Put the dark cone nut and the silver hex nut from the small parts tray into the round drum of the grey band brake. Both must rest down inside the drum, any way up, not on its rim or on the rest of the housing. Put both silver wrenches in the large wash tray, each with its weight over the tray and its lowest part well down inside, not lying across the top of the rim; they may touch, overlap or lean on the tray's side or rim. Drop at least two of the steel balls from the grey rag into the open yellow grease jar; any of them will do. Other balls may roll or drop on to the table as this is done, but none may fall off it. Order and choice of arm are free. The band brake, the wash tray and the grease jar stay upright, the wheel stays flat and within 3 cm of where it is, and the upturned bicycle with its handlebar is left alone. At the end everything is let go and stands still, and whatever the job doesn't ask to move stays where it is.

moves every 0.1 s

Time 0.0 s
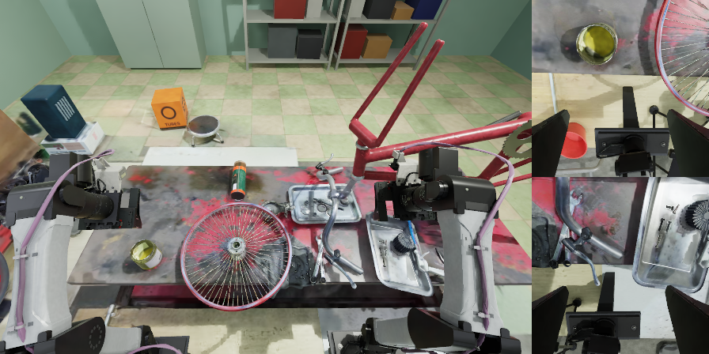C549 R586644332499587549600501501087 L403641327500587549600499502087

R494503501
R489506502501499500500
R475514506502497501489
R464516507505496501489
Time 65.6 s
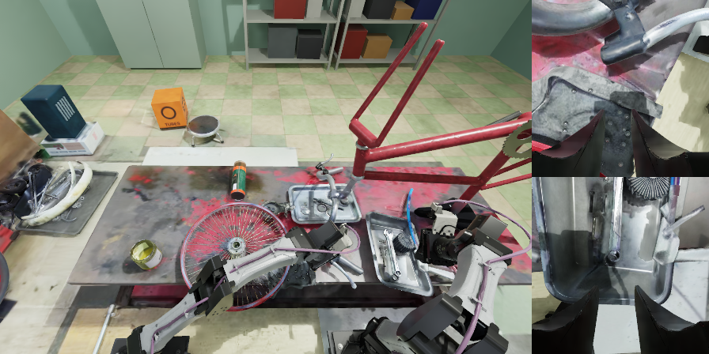C549 R623684319502587549599504490031 L548704324550584519537499407022

L497532497499502507500
L497520497499501505500
L498513497500501504500
L498513497500501504500
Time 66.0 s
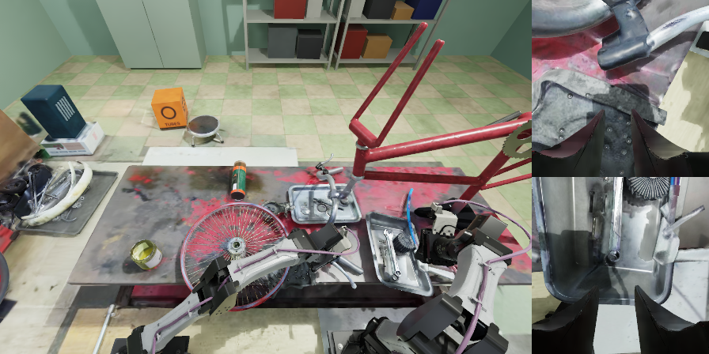C549 R623684319502587549599504490031 L548707324549585518536499407022

L497514497500501504500
L496515497500501504500
L496515496500501505500
L496514496500501505500
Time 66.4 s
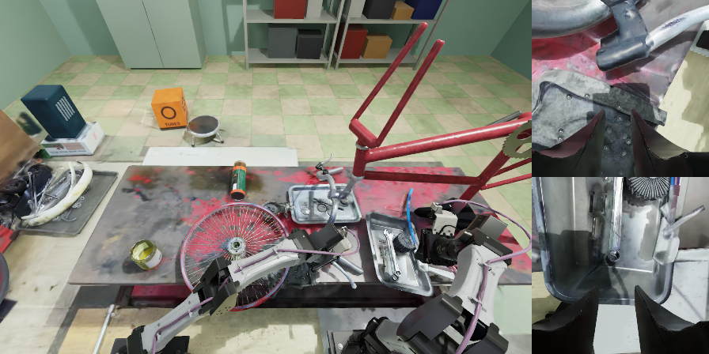C549 R623684319502587549599504490031 L548707324549586518536499407022

L497512497500501504500
L499503500
L500496503
L500494503
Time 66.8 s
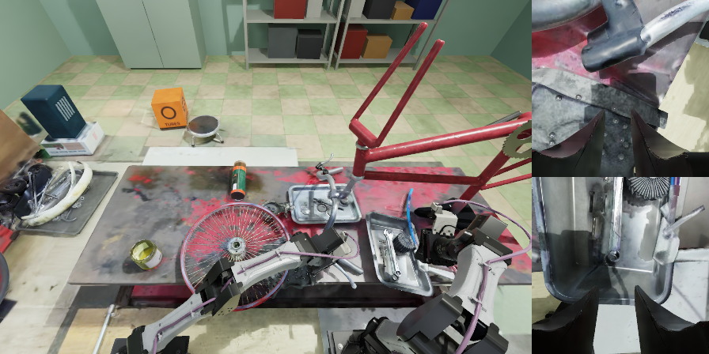C549 R623684319502587549599504490031 L548712323545588516535500406022

L500494502
L500495502
L500495501
L500495501
L500495501
L500496501
L500496501
L499499501
L498502501499499500500
L497505501
L496507501499500501500
L497507500
L497507500
L497506500
L497507500
L497506500
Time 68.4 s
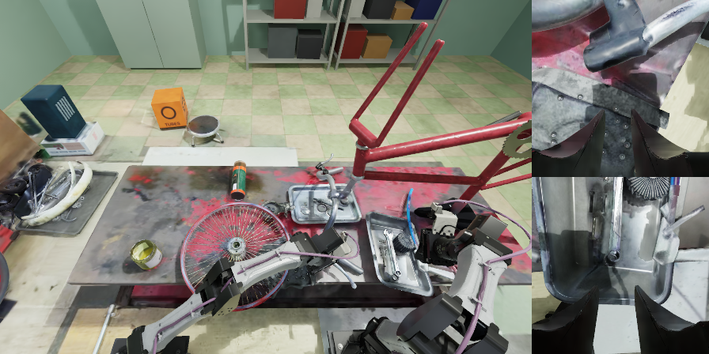C549 R623684319502587549599504490031 L547712323545588517535500406022

L497506500
L498505500
L499502500
L499500501
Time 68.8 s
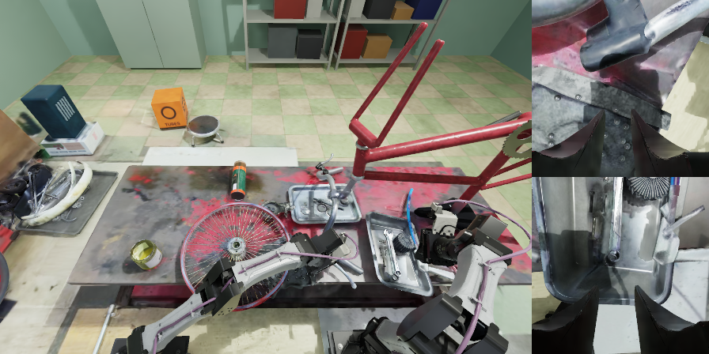C549 R623684319502587549599504490031 L547713323544588516535500406022

hold
hold
L501498500
L501498500
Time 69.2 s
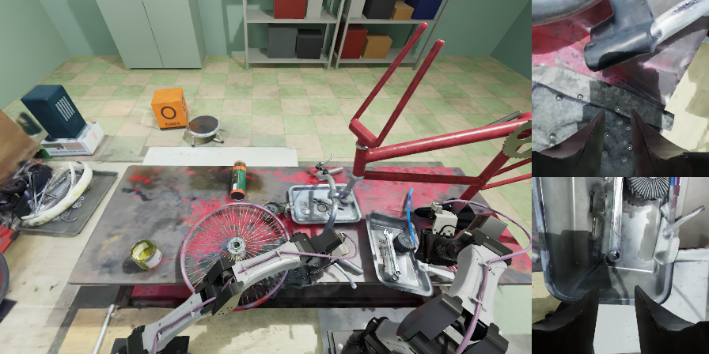C549 R623684319502587549599504490031 L546714323544589516535500406022

L501498499
L501498499
L500498499
L501498499
L501498499
L501497500
L501497500
L500501500499500501500
L499506500
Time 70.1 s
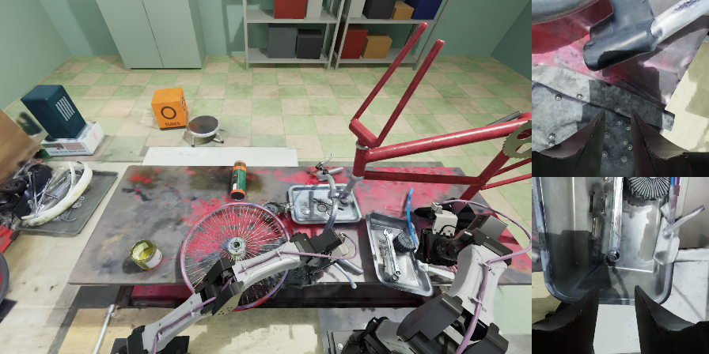C549 R623684319502587549599504490031 L546714323543589516535500406022

L500509500499500502500
L499515500
L499514500
L499515500
